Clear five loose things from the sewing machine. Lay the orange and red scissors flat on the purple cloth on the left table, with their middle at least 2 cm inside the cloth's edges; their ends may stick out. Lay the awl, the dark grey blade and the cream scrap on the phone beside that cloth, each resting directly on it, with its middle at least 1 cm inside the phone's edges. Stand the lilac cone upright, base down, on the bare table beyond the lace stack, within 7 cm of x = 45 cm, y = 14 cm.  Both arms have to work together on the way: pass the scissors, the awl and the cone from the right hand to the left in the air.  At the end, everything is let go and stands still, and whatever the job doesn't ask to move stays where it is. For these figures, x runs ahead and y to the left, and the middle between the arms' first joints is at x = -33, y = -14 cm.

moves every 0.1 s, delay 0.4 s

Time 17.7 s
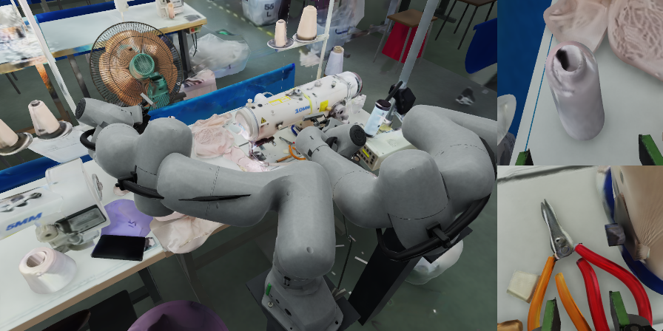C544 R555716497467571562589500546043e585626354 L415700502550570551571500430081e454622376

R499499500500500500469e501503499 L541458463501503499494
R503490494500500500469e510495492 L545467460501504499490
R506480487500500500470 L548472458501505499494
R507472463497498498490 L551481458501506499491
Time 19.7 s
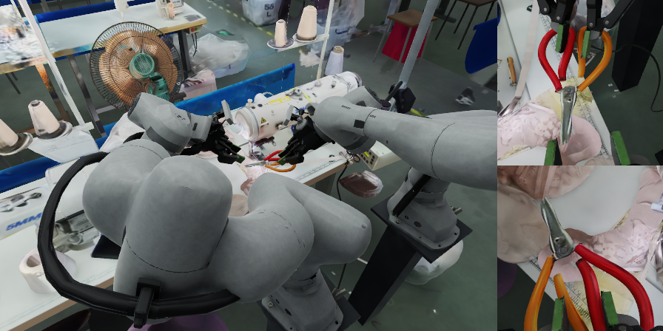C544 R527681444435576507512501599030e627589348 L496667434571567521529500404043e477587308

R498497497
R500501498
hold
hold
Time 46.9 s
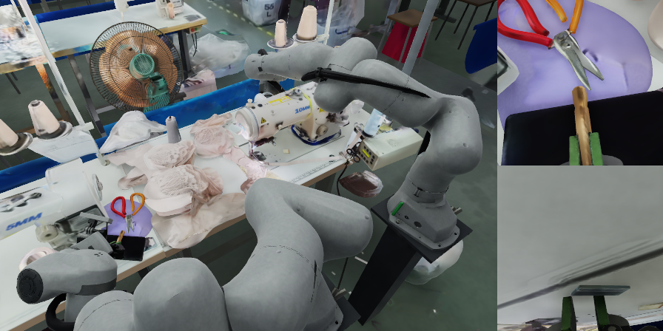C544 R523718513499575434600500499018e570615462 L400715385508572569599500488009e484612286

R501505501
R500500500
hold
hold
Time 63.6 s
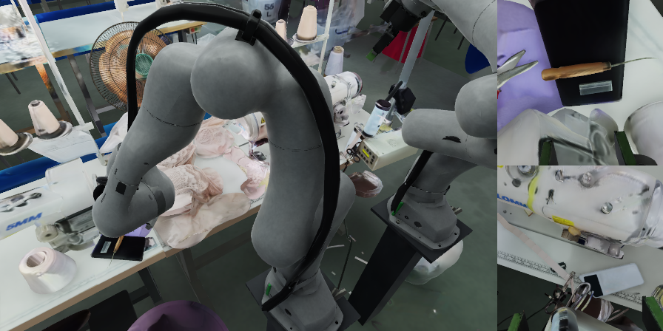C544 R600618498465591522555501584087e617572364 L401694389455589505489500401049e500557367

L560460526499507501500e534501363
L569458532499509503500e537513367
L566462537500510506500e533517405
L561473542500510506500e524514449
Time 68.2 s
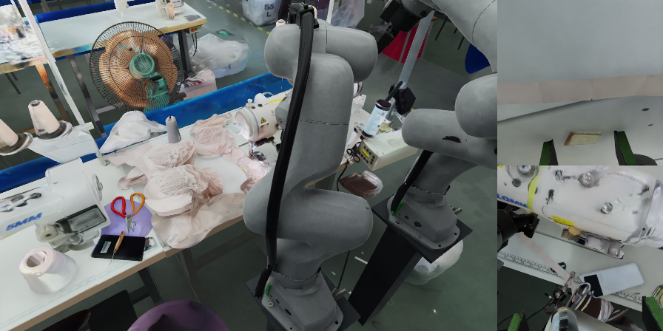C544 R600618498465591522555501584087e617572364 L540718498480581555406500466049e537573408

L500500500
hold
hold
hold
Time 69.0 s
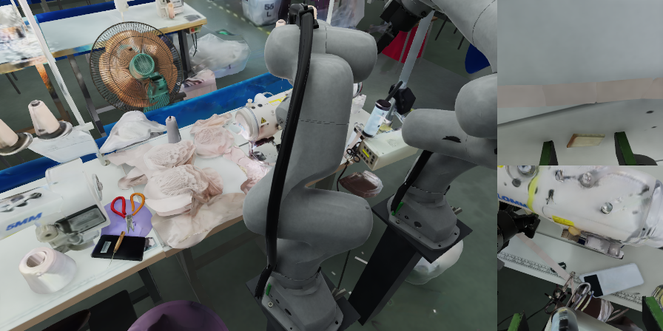C544 R600618498465591522555501584087e617572364 L540718498480581555406500466049e537573408

L501502499500500500474
L501502499500500500479
L501502499500500500479
L501502499500500500479
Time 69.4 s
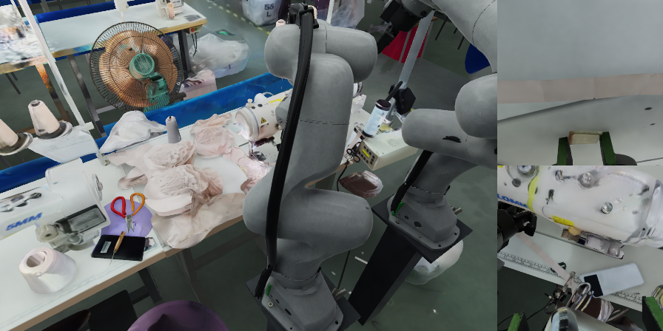C544 R600618498465591522555501584087e617572364 L540717498480581556406500466024e537573408

L501502499
L500502499
L500502499
L500502499
L503493491
L505484483
L508465469500499500490
L507450463501497501490
L497449452500488501490
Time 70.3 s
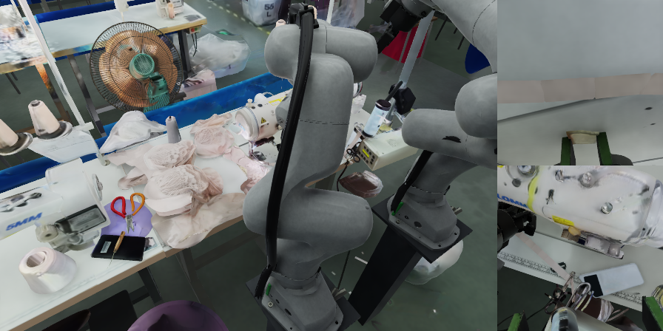C544 R600618498465591522555501584087e617572364 L540717498480581556406500466021e537572406

L486455447500481501490
L471463449499478502490
L462465455499477501490
L451470463499480501490
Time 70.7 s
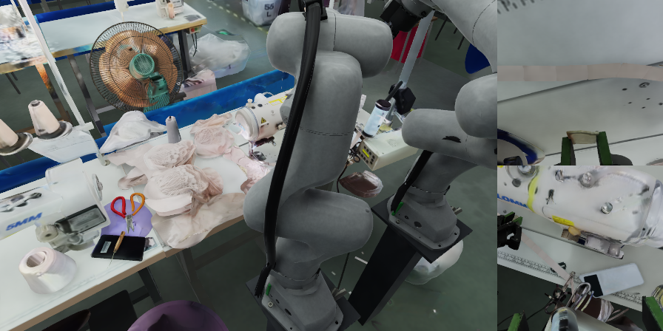C544 R600618498465591522555501584087e617572364 L543704485479581555408501462021e537562392

L446474467499484500490
L442476471500485500490
L442476472500486500490
L443476474500486501490
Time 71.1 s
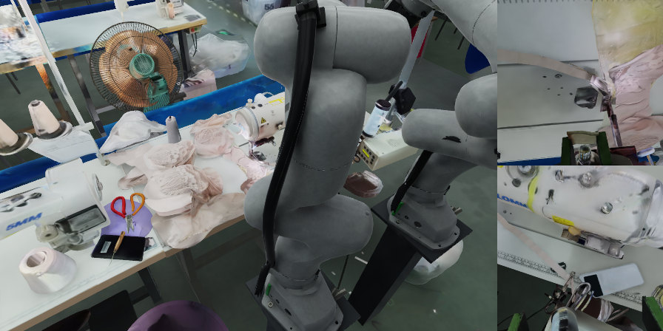C544 R600618498465591522555501584087e617572364 L530689465462581544424500435021e530551366

L442477473500486500490
L443480472500486500490
L443482470500486500490e504507464
L443487467500486500490e507506471
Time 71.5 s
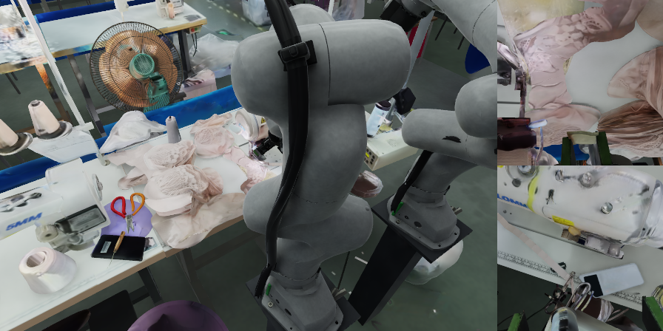C544 R600618498465591522555501584087e617572364 L509681455453581535439500421021e524550348

L443490466500486500490
L444496463500487500490
L446499462500487501490
L446503460500487501490
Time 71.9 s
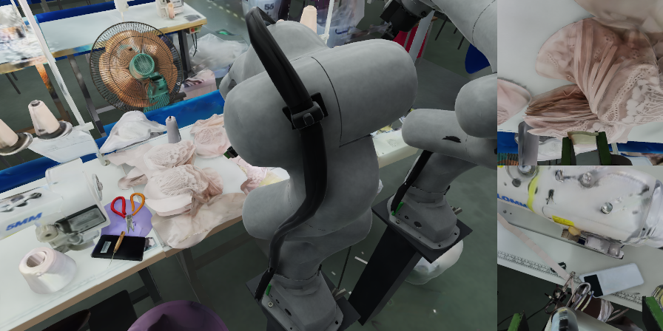C544 R600618498465591522555501584087e617572364 L482672441446581523460499408020e522552331

L446504461501487501490
L446506461501487500490
L446507462501487500490
L447509462500487501490
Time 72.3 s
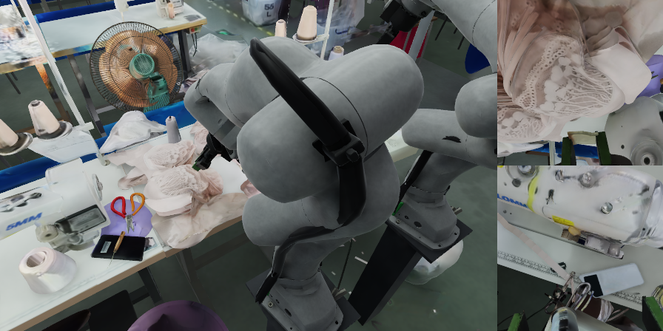C544 R600618498465591522555501584087e617572364 L458671425442581510480499402020e524554326

L448513461500487501490
L453523462500489500490
L455530462501490500490
L462541464501492501490
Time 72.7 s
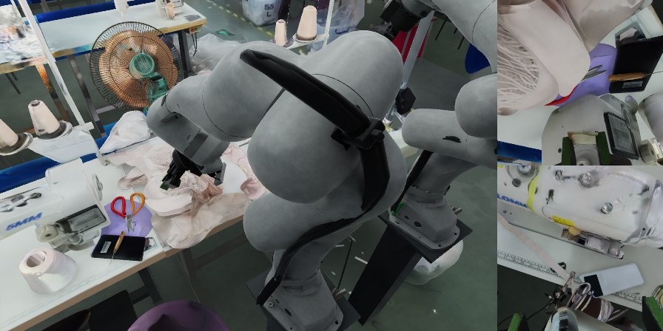C544 R600618498465591522555501584087e617572364 L436674408442581499501499400020e523553330

L467546468500493501490
L476549481500496501490
L485529494
L488532498501499501490
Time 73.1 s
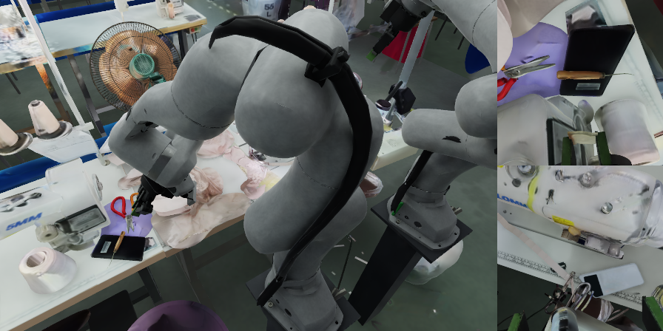C544 R600618498465591522555501584087e617572364 L418685390443581489518499402020e514552348

L491526496
L493529496e474517512
L496517506
L496510502
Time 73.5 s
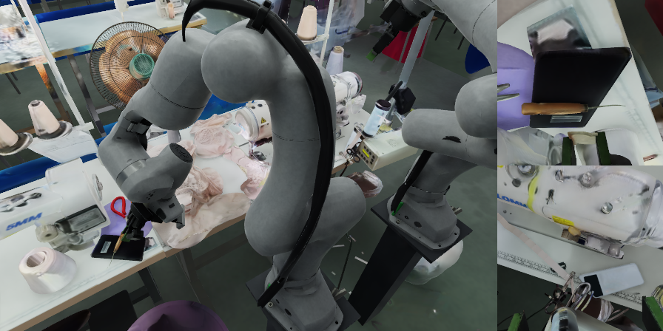C544 R600618498465591522555501584087e617572364 L410702383443581485523498403020e501560377

L497506498
L497503501
L498498503
L498497501
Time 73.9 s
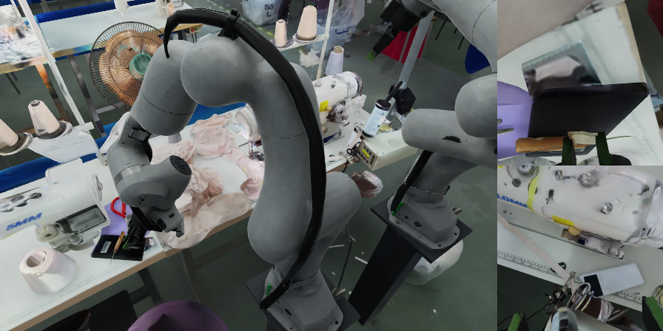C544 R600618498465591522555501584087e617572364 L408712382443581485524499403020e493565382

L498497501
L498498500
L499498500
hold
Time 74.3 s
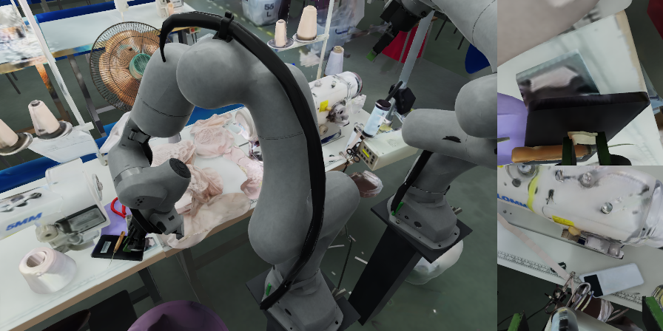C544 R600618498465591522555501584087e617572364 L408714382443581485524499403019e492566382

hold
hold
hold
hold
hold
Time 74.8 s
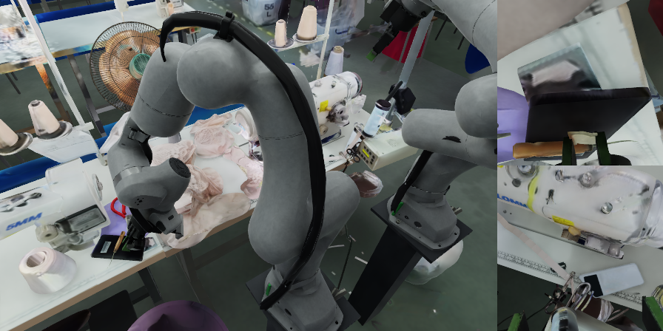C544 R600618498465591522555501584087e617572364 L408713382443581485524499403019e492566382

L500500500500500500514
L500500500500500500512
L500500500500500500512
L500500500500500500505
L502488499
L503477499
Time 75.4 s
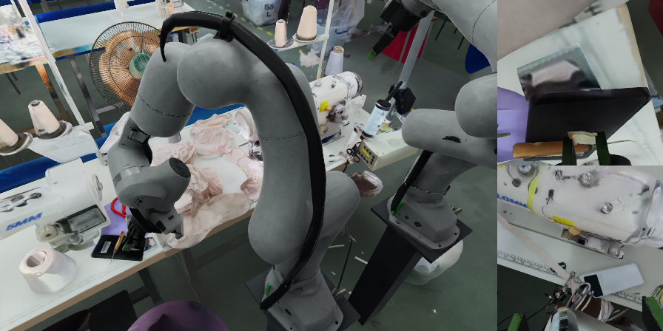C544 R600618498465591522555501584087e617572364 L408713382443581485524499403023e492566382

L512457499501500500515
L518449497500500500515
L516466497500500499512
L520467496499500499530
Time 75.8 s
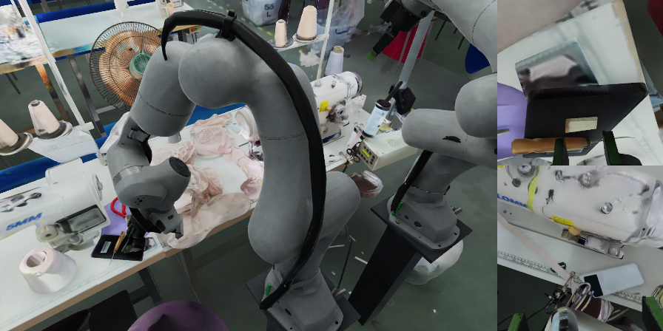C544 R600618498465591522555501584087e617572364 L408712382443581485524499403031e493565381

L523459498499500500528
L528456501500499500538
L524465492500500499528e540505422
L509485496499500499519
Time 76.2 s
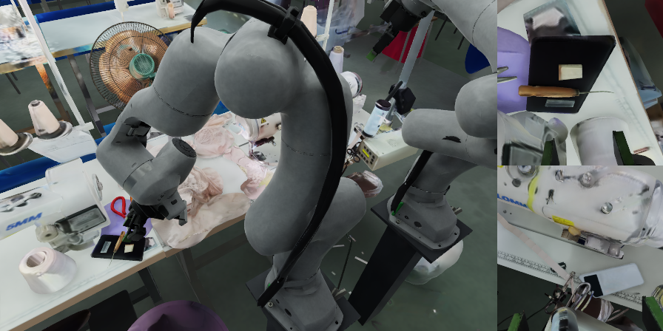C544 R600618498465591522555501584087e617572364 L413694381443581486524500403048e509554359

L501498503499500500509
L498502503
L498499501
L498499500
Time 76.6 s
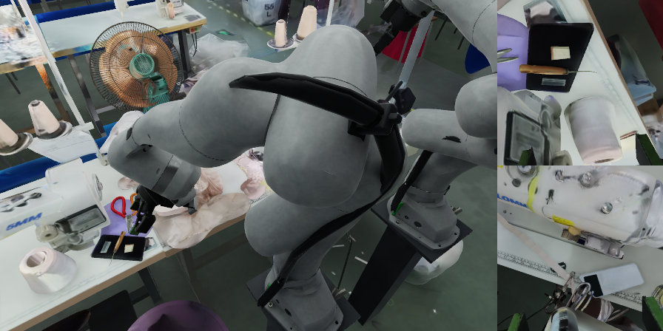C544 R600618498465591522555501584087e617572364 L422679380443581487524501403082e522553329

hold
hold
L504500511501497497492
L509500523502494495492
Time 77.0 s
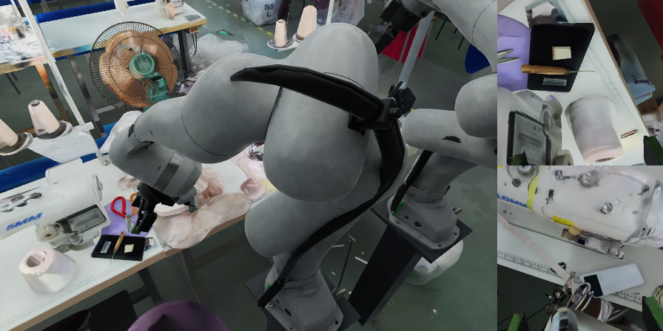C544 R600618498465591522555501584087e617572364 L422679381443581486524500403088e522553330

L516501543503491491479
L520502554504488488485
L523502560504487486471
L523501560504487486481
L524503560505486487469
L523505560506486488478
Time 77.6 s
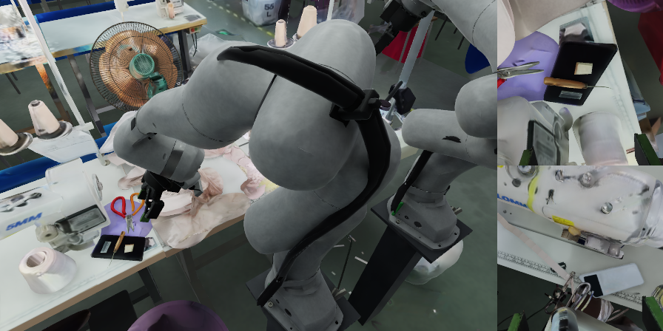C544 R600618498465591522555501584087e617572364 L427680393452586485534502406071e520552335

L523507561506487489476
L524509561506487489486
L523511560507487490479
L523513561507486491487
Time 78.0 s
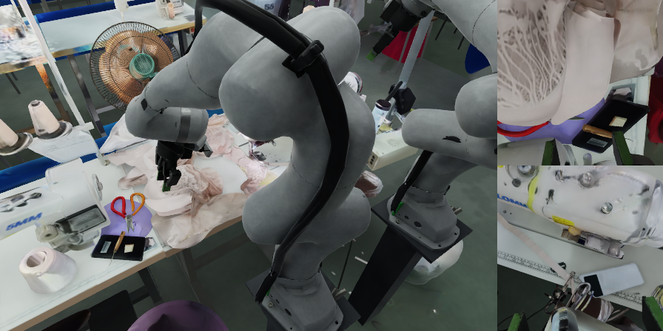C544 R600618498465591522555501584087e617572364 L437681418472595485552502415041e516551352

L522514559507487492482
L522514558506488492489
L518510545505490494487
L512507532504492495495
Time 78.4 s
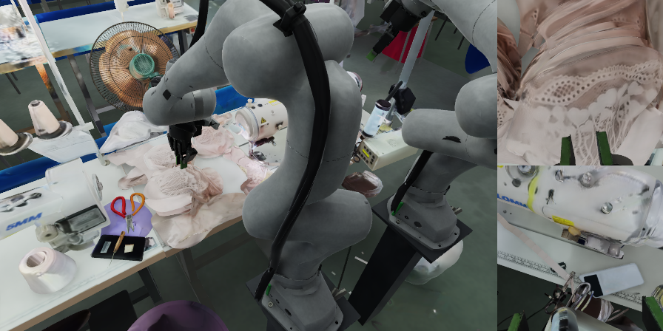C544 R600618498465591522555501584087e617572364 L447684443488599491568501427018e518554372

L506502514502496497500
L502501504
hold
hold
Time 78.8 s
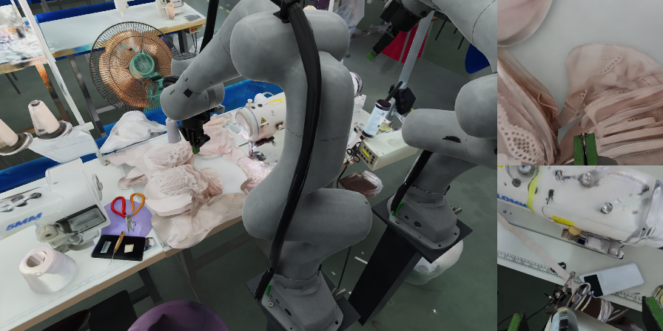C544 R600618498465591522555501584087e617572364 L455689464498600498579500439002e520559388

hold
hold
hold
hold
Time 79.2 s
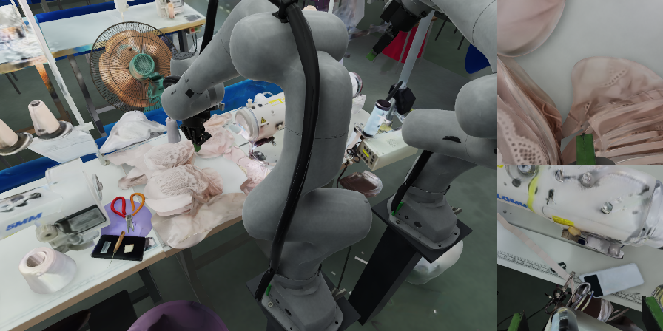C544 R600618498465591522555501584087e617572364 L456690466500600499581499441000e520560390

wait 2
L502512499
L503524498
L504536497
L504538497
L503533496
L500528494
L498516493
L496507492
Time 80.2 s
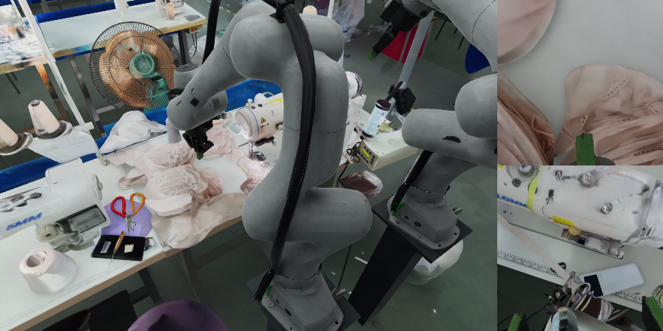C544 R600618498465591522555501584087e617572364 L458700465500600499581499441000e519563395

L495500492
L495499491
L495499490
L495499490
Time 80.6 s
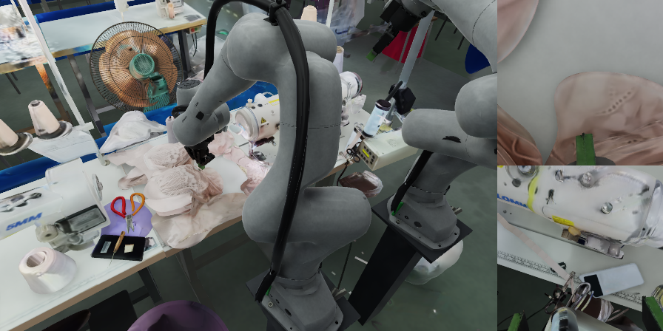C544 R600618498465591522555501584087e617572364 L457710462500600499581499441000e518567400

L497500494
L499500497
hold
hold
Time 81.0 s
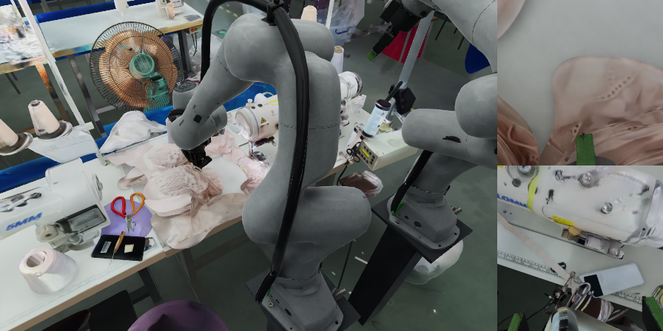C544 R600618498465591522555501584087e617572364 L455711459501600499581499441000e517566399

L505492504
L508484510
L508467508500500500514
L504457502499500500505
L505445488499498500526
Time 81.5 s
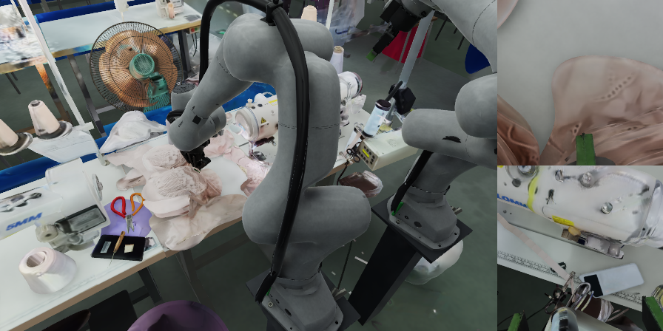C544 R600618498465591522555501584087e617572364 L455710458501600499581499441000e516566397

L510440479499496500518
L517444465500493500540
L520450457500491501540
L517466463499493501540
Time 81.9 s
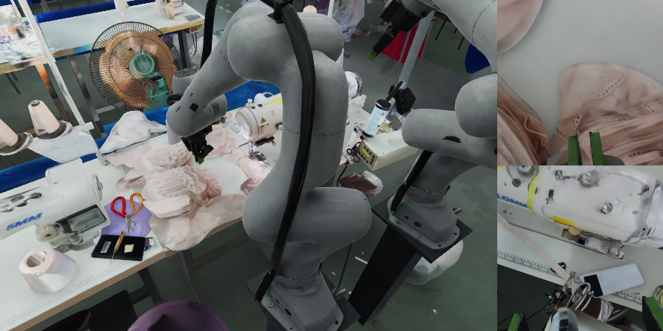C544 R600618498465591522555501584087e617572364 L457697461500600500581499441010e518560388

L512475474499495501540
L503490489499497501540
L502498497500499501532
L500501500500500500523
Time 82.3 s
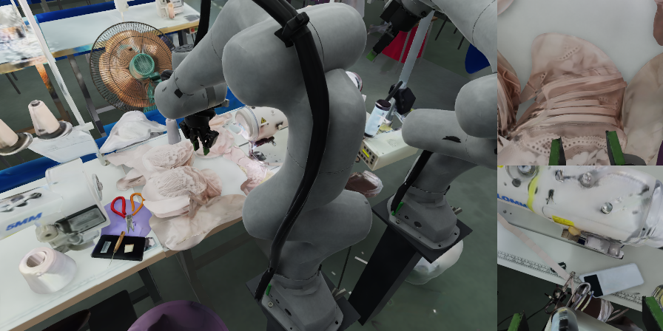C544 R600618498465591522555501584087e617572364 L464675448501600500586499450041e518551361

L499500500500500500514
hold
hold
hold
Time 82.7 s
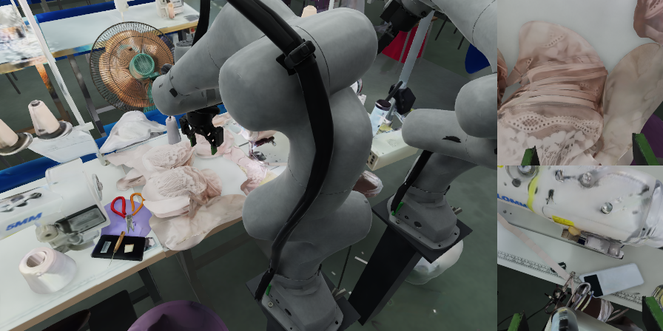C544 R600618498465591522555501584087e617572364 L466670443500600500588500452079e518551350

hold
hold
hold
hold
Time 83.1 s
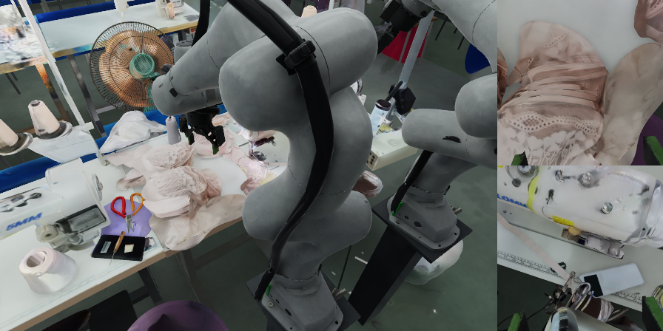C544 R600618498465591522555501584087e617572364 L466670443500600500588500452088e518551350

hold
hold
hold
hold
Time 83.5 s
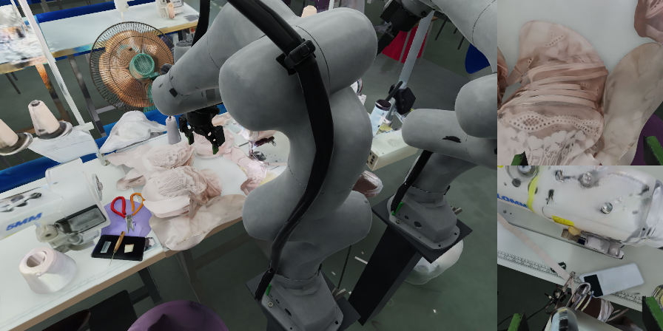C544 R600618498465591522555501584087e617572364 L466670443500600500588500452088e518551350

hold
hold
hold
hold
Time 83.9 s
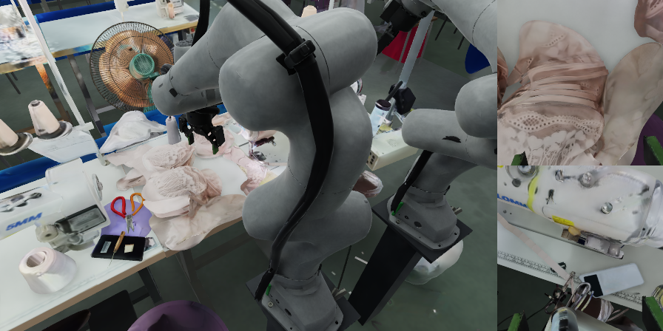C544 R600618498465591522555501584087e617572364 L466670443500600500588500452088e518551350

done
